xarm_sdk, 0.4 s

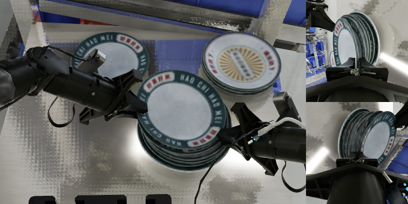R 266 -187 89, 47 59 -66, 40 52 75, 0. L 312 -12 114, 11 -75 -65, -9 65 -76, 7. Camera -126 -13 762, 57 -4 -82, -1 -100 4
right.set_servo_cartesian([266.2, -186.6, 88.9, 131.0, 0.2, 141.7])
right.set_gripper_position(0)
left.set_servo_cartesian([311.8, -11.8, 113.7, -130.9, 0.2, -171.8])
left.set_gripper_position(68)

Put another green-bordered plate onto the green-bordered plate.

right.set_servo_cartesian([264.4, -187.5, 85.0, 131.5, -0.2, 141.3])
left.set_servo_cartesian([312.7, -4.8, 128.9, -129.6, -0.9, -171.2])
left.set_gripper_position(0)
